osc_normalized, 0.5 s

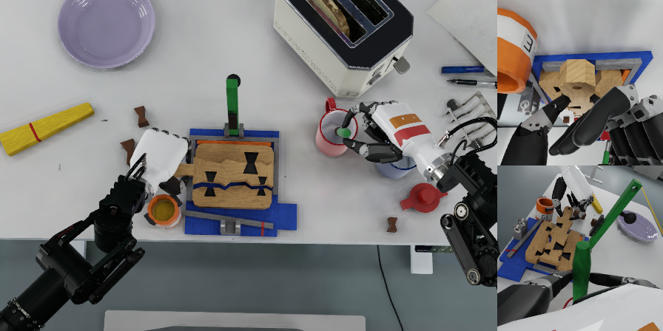R 468 -189 196, 2 89 -45, 94 13 31, 15, tips -49 112 194, -57 151 212, -54 106 159, -75 108 152, -95 111 146. L 428 83 63, -4 -59 -81, 100 -7 0, 21, tips 34 115 188, 39 170 196, 42 129 142, 58 138 132, 77 145 123. Camera 166 -37 1260, 22 1 -97, 3 -100 0

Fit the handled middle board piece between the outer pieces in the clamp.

[0.090, -0.010, -0.324, -0.002, -0.016, -0.008, 1.00, 0.000, 0.000, 0.000, 0.000, 0.000, 0.000, 0.000, 0.000, 0.000, 0.000, 0.000, 0.000, 0.000, 0.000, 0.000, 0.028, -0.003, -0.142, 0.000, 0.000, 0.000, 1.00, 0.000, 0.000, 0.000, 0.000, 0.000, 0.000, 0.000, 0.000, 0.000, 0.000, 0.000, 0.000, 0.000, 0.000, 0.000]
